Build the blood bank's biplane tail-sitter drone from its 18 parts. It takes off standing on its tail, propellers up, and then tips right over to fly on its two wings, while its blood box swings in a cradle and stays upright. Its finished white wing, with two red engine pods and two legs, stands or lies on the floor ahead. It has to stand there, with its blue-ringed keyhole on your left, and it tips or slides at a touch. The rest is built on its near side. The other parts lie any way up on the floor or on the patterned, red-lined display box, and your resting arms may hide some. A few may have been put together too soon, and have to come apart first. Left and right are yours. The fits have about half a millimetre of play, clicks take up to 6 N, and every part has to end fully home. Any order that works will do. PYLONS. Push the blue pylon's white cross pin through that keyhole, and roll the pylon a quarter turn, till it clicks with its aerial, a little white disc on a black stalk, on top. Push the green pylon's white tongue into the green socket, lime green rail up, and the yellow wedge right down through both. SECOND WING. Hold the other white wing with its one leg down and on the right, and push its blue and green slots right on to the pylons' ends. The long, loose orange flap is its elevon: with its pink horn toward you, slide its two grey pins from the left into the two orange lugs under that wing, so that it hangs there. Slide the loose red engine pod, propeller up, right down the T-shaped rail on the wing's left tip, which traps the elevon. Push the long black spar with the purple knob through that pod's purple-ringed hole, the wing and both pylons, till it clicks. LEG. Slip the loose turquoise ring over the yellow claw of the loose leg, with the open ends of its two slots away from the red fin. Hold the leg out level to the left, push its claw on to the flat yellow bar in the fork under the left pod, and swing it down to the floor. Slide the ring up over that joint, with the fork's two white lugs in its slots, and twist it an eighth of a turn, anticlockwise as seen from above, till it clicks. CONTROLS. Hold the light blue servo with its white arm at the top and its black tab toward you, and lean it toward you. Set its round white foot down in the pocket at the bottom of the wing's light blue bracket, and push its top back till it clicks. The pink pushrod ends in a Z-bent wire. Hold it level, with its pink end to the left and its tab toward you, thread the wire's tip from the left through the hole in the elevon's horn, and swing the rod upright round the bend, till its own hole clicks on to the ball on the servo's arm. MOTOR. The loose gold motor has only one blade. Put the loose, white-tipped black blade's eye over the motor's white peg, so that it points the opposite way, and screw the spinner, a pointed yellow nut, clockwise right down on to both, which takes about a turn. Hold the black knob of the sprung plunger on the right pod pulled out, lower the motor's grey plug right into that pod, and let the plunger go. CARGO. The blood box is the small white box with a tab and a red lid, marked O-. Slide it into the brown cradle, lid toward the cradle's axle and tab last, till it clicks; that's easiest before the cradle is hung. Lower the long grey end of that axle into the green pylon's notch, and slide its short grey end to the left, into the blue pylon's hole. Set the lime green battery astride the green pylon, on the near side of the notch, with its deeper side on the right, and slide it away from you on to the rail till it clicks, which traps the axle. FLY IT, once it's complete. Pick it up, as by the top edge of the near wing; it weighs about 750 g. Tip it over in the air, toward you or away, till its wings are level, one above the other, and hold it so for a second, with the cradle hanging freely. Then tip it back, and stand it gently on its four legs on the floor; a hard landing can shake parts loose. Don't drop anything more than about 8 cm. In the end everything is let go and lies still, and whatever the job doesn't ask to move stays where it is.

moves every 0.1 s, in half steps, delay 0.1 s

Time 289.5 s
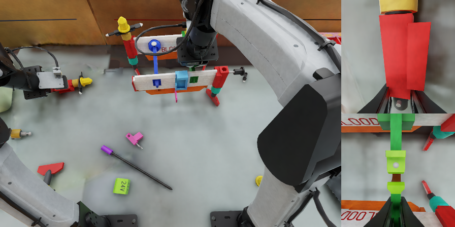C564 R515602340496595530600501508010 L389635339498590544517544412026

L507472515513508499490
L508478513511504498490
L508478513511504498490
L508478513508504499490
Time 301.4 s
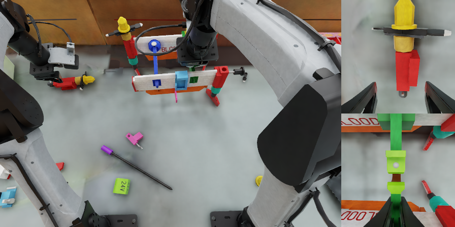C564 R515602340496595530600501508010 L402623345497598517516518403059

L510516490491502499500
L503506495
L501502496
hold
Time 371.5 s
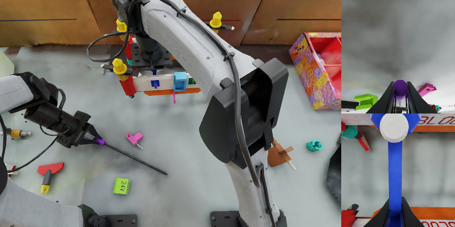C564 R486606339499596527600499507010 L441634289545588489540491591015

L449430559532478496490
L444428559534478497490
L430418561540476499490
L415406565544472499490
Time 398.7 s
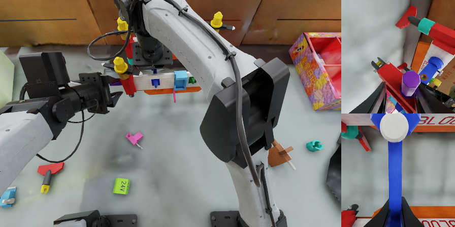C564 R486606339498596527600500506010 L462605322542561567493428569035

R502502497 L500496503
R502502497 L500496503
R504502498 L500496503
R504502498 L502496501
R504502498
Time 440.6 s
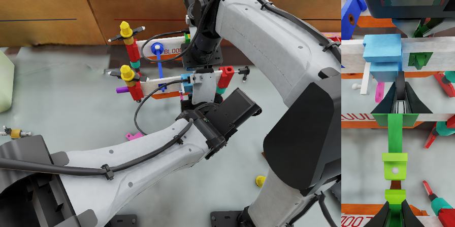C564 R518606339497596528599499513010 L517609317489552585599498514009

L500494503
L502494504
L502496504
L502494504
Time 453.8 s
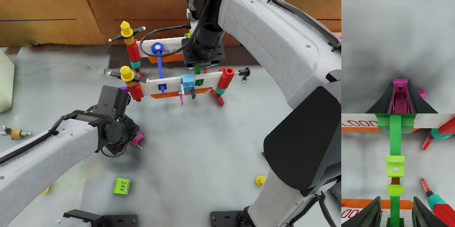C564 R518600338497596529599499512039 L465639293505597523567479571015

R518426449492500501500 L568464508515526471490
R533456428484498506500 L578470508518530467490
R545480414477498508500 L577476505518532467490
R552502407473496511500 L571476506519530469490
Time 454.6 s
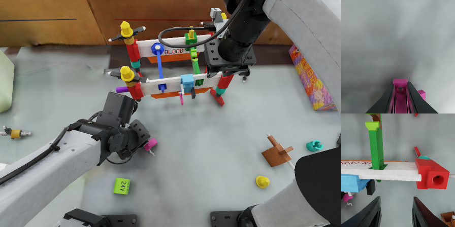C564 R529592321490599513599508511039 L479637289528593524575463555015

R515508423480492518500 L556466507521524473490
R512508416481492521500 L560462505522526472490
R517514402477494526500 L567460503522530469490
R514510417481496521500 L558462504521526473490
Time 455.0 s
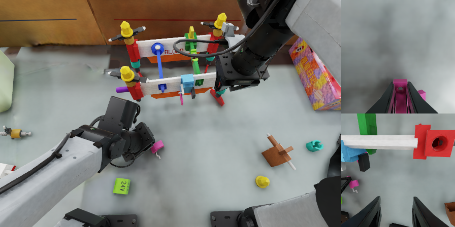C564 R533594310482598504598517511039 L485636287539589524576455547015

R504506417482496522479 L560462505521526473490
R499508411482496526479 L561460506522526472490
R500512395478498531489 L568458504522530469490
R501506415482498526500 L558458508521524470490
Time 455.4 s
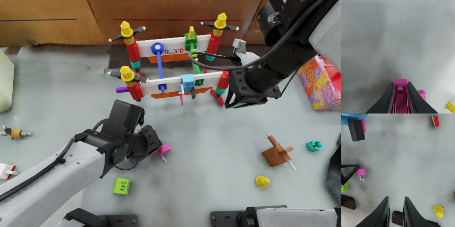C564 R536595298472596497596528509019 L491635285548585522576447538015

R487520420482500533500 L561456506521526470490
R477536421480500542500 L568456504522530469490
R480532435482502536500 L559460502519526472490
R474532450487504540500 L562460499519528472490
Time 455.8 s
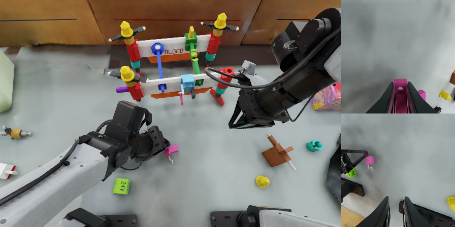C564 R537599287459591488591541502019 L498633284558579521574438528015

R467536457491506545500 L566458497519530469490
R464544450488510548500 L573454493521534466490
R465540456493514549500 L574452488521536463490
R464528465500514546500 L574448485521538463490
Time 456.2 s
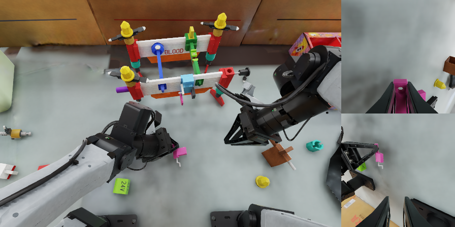C564 R535606279443580484582557493019 L505631282567573516570431518015

R466520469502514543500 L572446484521536463490
R470510479503510534500 L557450488520530468490
R472506481503510531500 L550452491521528470490
R474504482502510528500 L544454489519524472490
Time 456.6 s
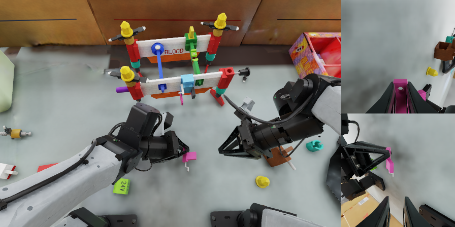C564 R532611275429570487571569487019 L512629279576565509564424507015

R476506478501512527500 L542456488518524474490
R478502480500510524500 L540456489517522475490
R480500483501508520500 L533458494516520477490
R481498485501508520500 L532460493515520479490
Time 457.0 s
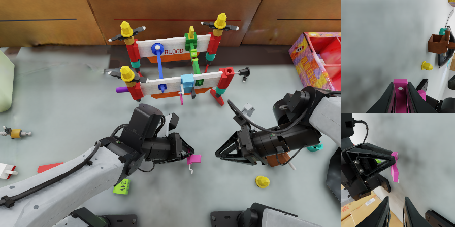C564 R530612273423563491563576483019 L516627277580560506560420501015

R481500482501508520500 L531460490515520479490
R482500480499510519500 L532460488515520479490
R482498480500508517500 L530460492515518479490
R486496485500506514500 L525462496514516480490
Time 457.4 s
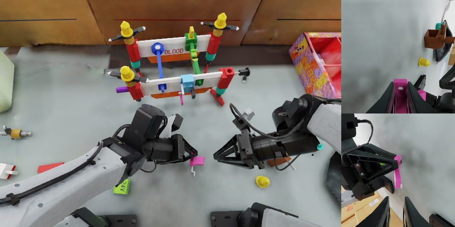C564 R529613272419559494559579482019 L518626276582557502557418497015

R488494489499504512500 L521466498513512482490
R488494489498502510500 L518466498511512484490
R488494489498502510500 L517468500513510485490
R489494488498502510500 L517468500512510486490
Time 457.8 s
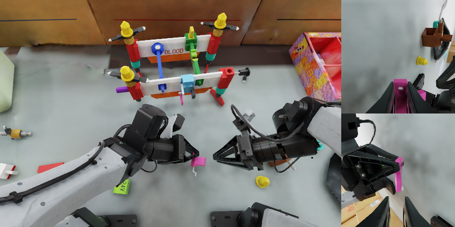C564 R529613272418557495557580482019 L519625275583555501555417495015

R491496489497502508500 L514472500511508488490
R494496491497502505500 L510478500509506491490
R495496494 L506482502507504493490
R498496496 L503488502505502496490
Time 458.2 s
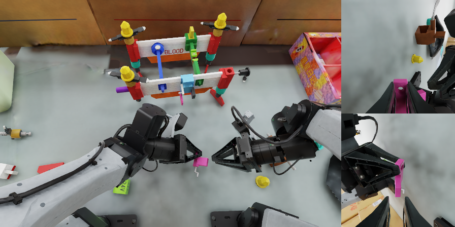C564 R528613271416554496554582481019 L521623275586551500551415491015

R498496496 L502494501
hold
hold
hold
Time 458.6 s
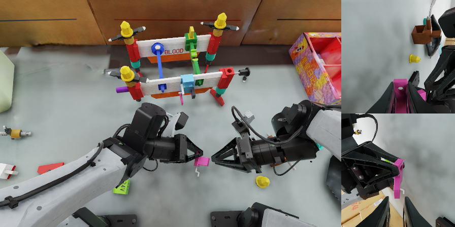C564 R528612271416554496554582481019 L521621275587550500550414489015

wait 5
R490508498
R479514495498504499500
R481514499
R483514507
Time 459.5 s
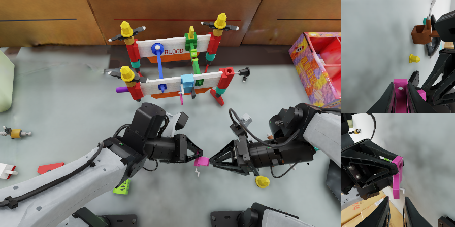C564 R526613269416554495553582478019 L521621275587550500550414488015

R484514516504504501500
R482514515
R488510514507502500500
R490508515507502500500
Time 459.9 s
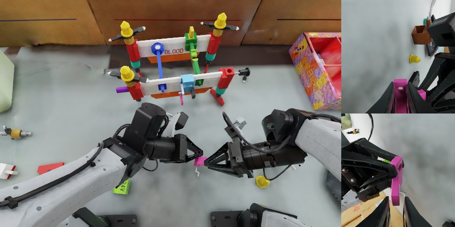C564 R523615268416554495553581477019 L521621275586550500550414488015

R488510514507502500500
R486512512507502500500
R486512512507502500500
R490508515507502500500
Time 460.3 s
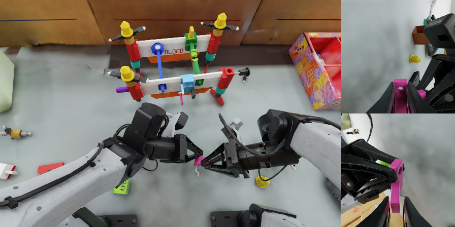C564 R521617268416554495553581477019 L521622275586550500550414489015

R494504515507502500500
R497502515507502500500
R499502512507502500500
R499502512507500500500
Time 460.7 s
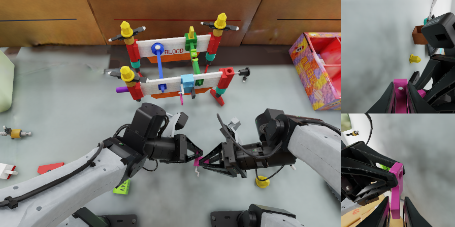C564 R520617269416554496553581477019 L521622275586550500550414489015

R499502509507500500490
R499502509504500501490
R498500506503500500495
R499500504
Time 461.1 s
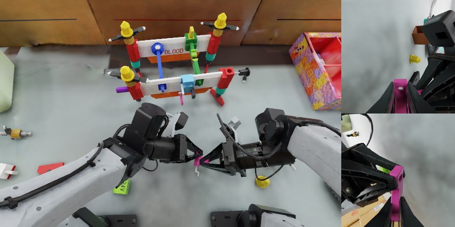C564 R520618270416554497553582478009 L521622275586550500550414489015

hold
hold
R500498503502500501491
R500498503502500501491
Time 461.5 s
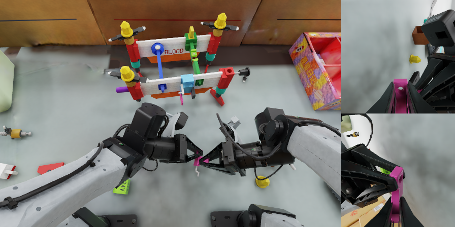C564 R520618270416554497553582478009 L521622275586550500550414489015

R499498502502500501492
R500498500500500500493
R500498500500500500493
R500498503
R500498500
R500498500
hold
L500500500500500500518
L500500500500500500518
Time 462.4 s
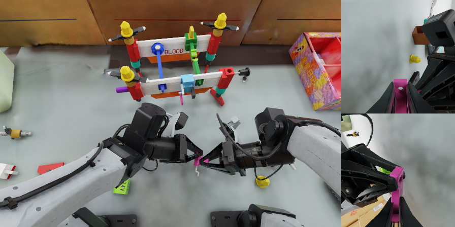C564 R520618270416554498553582479008 L521622275586551500550414489016

L500498500500500500515
hold
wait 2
L487494501
L476488503
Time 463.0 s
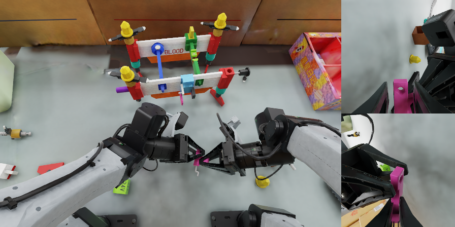C564 R520617270416554498553582479008 L521622275586551500550414489032

L472484502
L474490502
L478494497
L479496495
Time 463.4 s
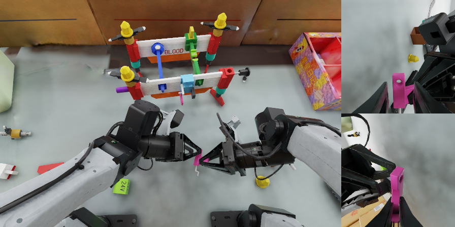C564 R520617270416554498553582479008 L518619276586550501550414489032

L478494500
L480490501
L480492498
L480492498
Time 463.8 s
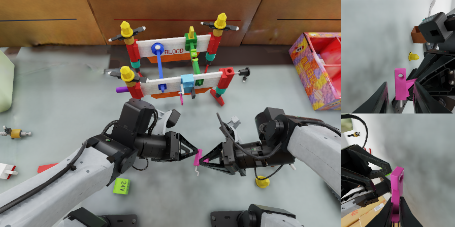C564 R520617270416554498553582479008 L515618275586551500550414489032

L485496497
L491498499
L494500498
L496500499
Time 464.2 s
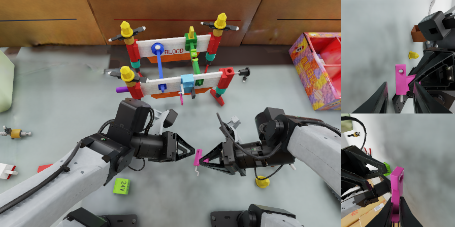C564 R520617270416554498553582479008 L513617275586551500550414489032

L496498502
L496498502
L496498502
hold
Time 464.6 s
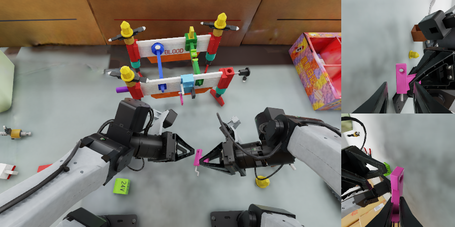C564 R520617270416554498553582479008 L513617275586551500550414489032

hold
hold
hold
hold
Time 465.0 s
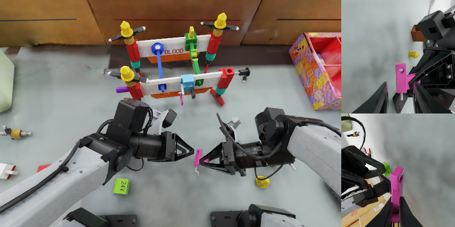C564 R520617270416554498553582479008 L513617275586550500550414489032

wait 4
R502504501506494495492 L501492516507502505507
R504506501511486488492 L504486529513504506507
R508508503518478478492 L506476548521508512500
R512510504524472473492 L503482556523508519500
R517510504527468468492 L497486557524510524500
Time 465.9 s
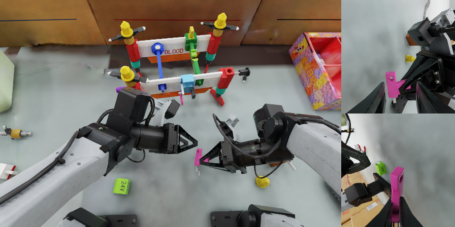C564 R520618270420560495560579488008 L515611281586551502550416479039

R519512504528468466492 L492488553525510527500
R521510508528468466492 L489490551525512530500
R523510509528468466492 L487490550526514533500
R524508514528468466492 L484490547526516533500
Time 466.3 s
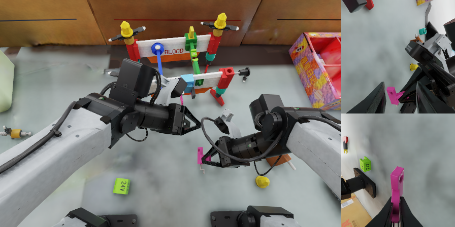C564 R522618271431572493572569510008 L516604291582557506555425463039

R526506516530466465492 L480490547525518534500
R526502518530466465492 L477492540522518535500
R527498521530468465492 L476492537522520535500
R527494524530468465492 L475496529519520535500
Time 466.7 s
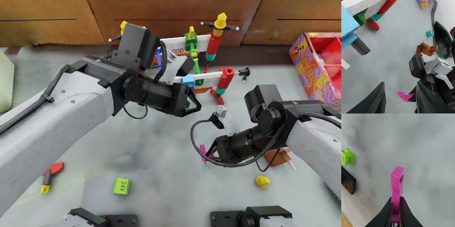C564 R524618273445584494578553533008 L515596300575565510559440446039

R526492526532468464492 L474496526518522534500
R522494528533468467492 L471502524516522536500
R517496531532466469492 L468506524516524536500
R508504535531464473492 L464518526517528539500
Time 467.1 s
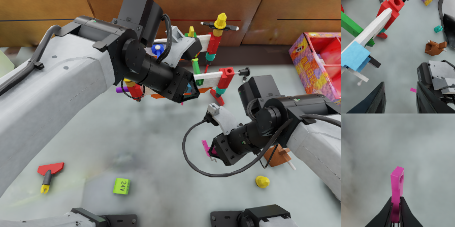C564 R526616275460592499578534553008 L513590306568572512559456433039

R496510541532460476492 L463528528519532540500
R487514542535458478492 L462534530519534543500
R484516547534458480492 L462536527519536543500
R480514550535460481492 L460534526517538541500
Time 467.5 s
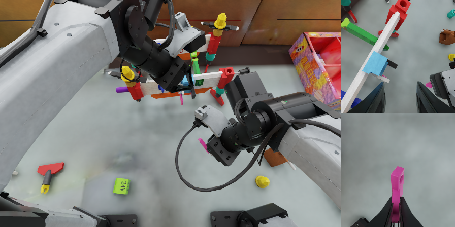C564 R524617277471596504567518573008 L510589312558581512553474419039

R477516550534460482492 L458532525515540542500
R473514549536460484492 L457534523513540541500
R471514548534460482492 L456534521512540542500
R466512545535460481492 L454536517509542543500
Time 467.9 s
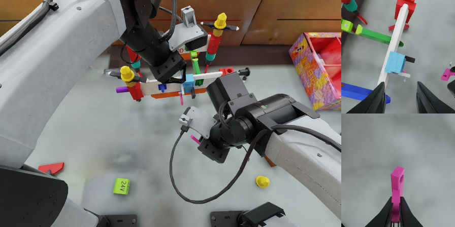C564 R520618280477596512549501587008 L506589318547587513540492408039

R465512544535460481492 L453534516507544542500
R460508543536460484492 L456534511504538537500
R460508543538462485492 L459534506500534534500
R460508540536464486492 L470532498497522525500
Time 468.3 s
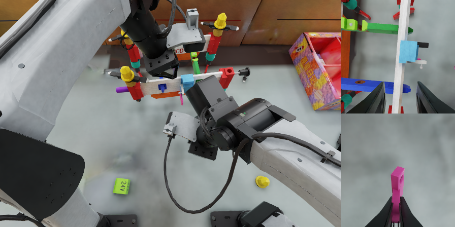C564 R514619283481596522527484595008 L501590322535593513521505402039

R462508534534468487492 L479528495495514518500
R468508531528474488492 L485528494491506513500
R473508528524480490492 L488526496490502510500
R478508524520486492492 L490526498491500509500
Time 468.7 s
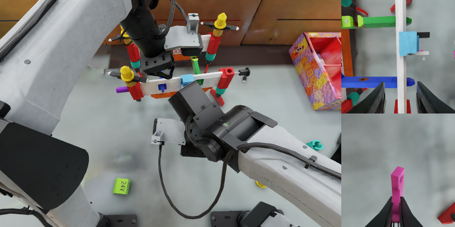C564 R508619286481593532508469595008 L499591322531594512513508401039

R479508520518488495492 L491528496491498509500
R480508518516490494492 L492524497493498507500
R481510516515490496492 L493518495494498505500
R481510516515490496492 L496514495
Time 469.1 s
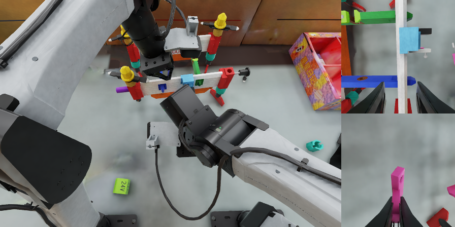C564 R505619287481591536499463593008 L498593322528595510512507401039

R487510515512494496492 L499508494
R492510514508498499492 L501504496
R495512514506500499492
R496512512
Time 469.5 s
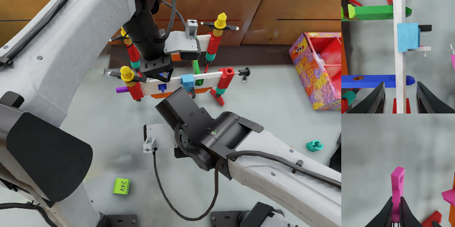C564 R504618287480590539494460591008 L497594322527596508512505401039

R496512512
R496510512
R498508510
R498506506
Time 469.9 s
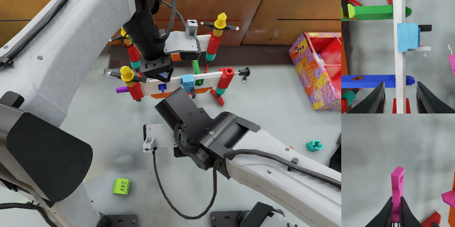C564 R503619288481590540494459591008 L497594322527596508513505401039

R499502504
hold
hold
R481496499511488495492
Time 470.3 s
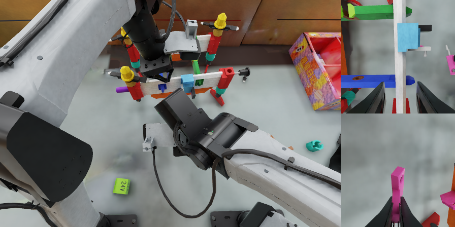C564 R503620289480589541494457590008 L497594322527596508513505401039

R461492500520476492492
R449492506528472488493
R451490514532474488493
R467494533535490488492
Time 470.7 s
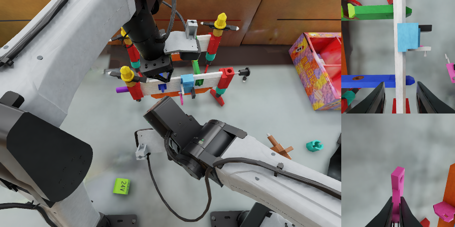C564 R497620288479586546483450585008 L497594322527596508513505401039

R481496548536504491492
R488496555536512494492
R493494556536516494492
R492490550537518496492
